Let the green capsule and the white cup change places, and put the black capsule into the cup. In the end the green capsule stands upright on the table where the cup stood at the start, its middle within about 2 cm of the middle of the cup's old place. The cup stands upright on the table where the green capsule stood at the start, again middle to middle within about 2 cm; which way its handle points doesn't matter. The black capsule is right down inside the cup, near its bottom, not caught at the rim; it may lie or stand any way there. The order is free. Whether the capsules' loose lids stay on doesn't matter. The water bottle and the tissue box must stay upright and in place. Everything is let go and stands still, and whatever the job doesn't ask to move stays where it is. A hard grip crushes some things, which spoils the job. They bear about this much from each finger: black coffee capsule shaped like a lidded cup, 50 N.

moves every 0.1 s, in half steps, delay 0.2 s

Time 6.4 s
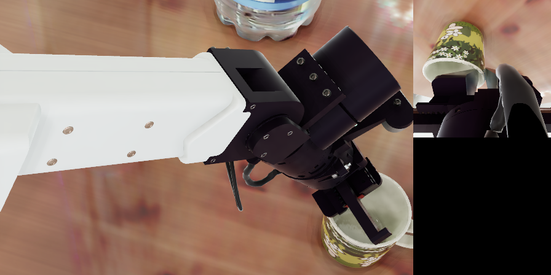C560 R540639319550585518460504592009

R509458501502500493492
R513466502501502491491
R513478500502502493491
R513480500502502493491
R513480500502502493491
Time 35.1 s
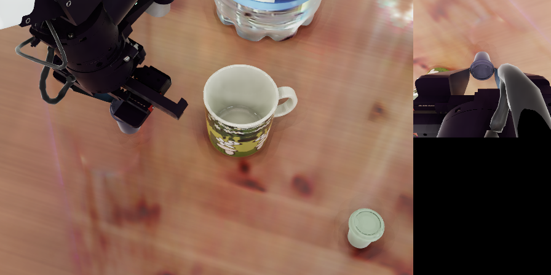C560 R482636342514597518419500558035

R527456498499506503490
R534468499498506501490
R551478502498508501490
R565484504499510503490
R547494501499508503490
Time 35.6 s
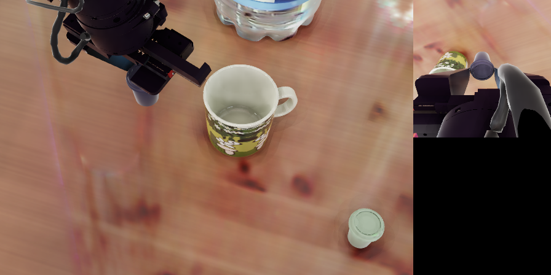C560 R489624343515597518422501562035

R543496503499508503490
R549494507501508502490
R554496505501508502490
R540498501499506503490
R528502503499504503490
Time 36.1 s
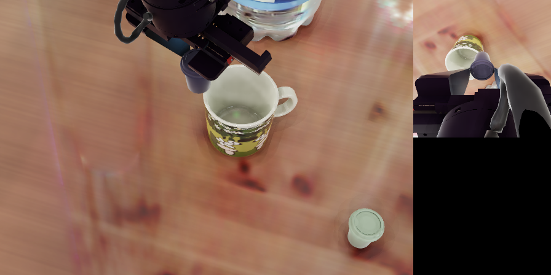C560 R503621344516597516427501568035

R524504503499504503490
R523504501
R517504501501504502490
R515504501
R513504502
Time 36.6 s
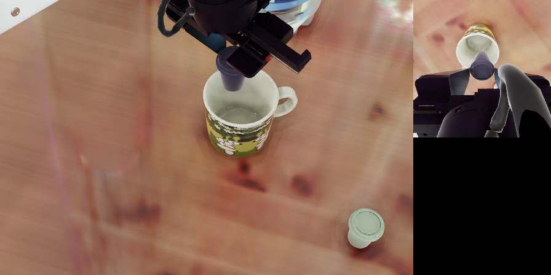C560 R510622345516598515430501571035

R509504501
R504508501501502502490
R503514501
R503512501
R503506503
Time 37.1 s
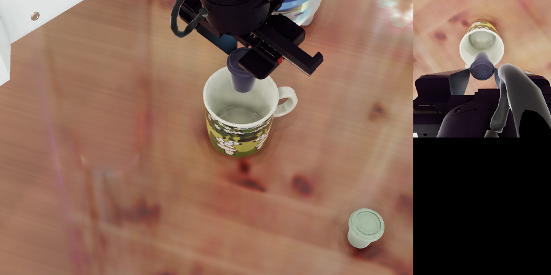C560 R513622345516598515431501572035

R501502504
hold
hold
hold
hold
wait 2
